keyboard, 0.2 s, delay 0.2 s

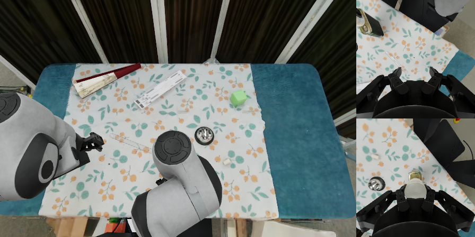R -8 677 97, 0 100 0, -70 0 -71, 49. L -287 606 142, 0 100 0, -88 0 -48, 82. Camera 818, 0 92 40, 100 0 0

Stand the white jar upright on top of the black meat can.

R> x40
